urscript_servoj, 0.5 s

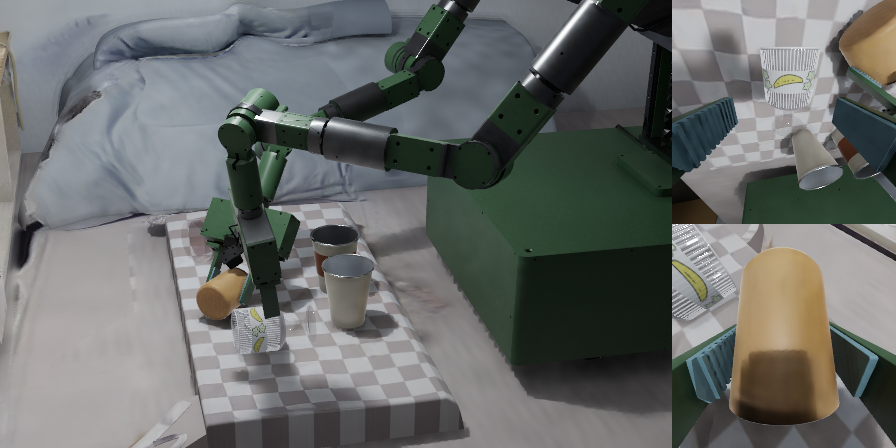R joints 127 -99 -108 -38 36 44 -50, 670 9 40, 42 53 -74, 79 -62 0, 63. L joints -125 -96 127 -60 -30 93 -37, 625 154 113, -14 -19 -97, 6 -98 19, 86. Torso joints 210. Base. Camera 818 1655 912, -18 -89 -41, -98 20 0
servoj([2.2191, -1.7235, -1.8855, -0.6718, 0.6335, 0.7622, -0.8786]) # right
rq_move(69) # right
servoj([-2.1889, -1.6712, 2.2080, -1.0485, -0.5263, 1.6178, -0.6511]) # left
rq_move(1) # left
set_torso([0.210])
set_base([0.000, 0.000, 0.0000])

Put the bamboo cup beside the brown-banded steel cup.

servoj([2.1530, -1.6917, -1.8094, -0.9843, 0.5532, 1.0667, -0.5738]) # right
rq_move(190) # right
rq_move(0) # left
set_base([0.000, 0.000, 0.0003])
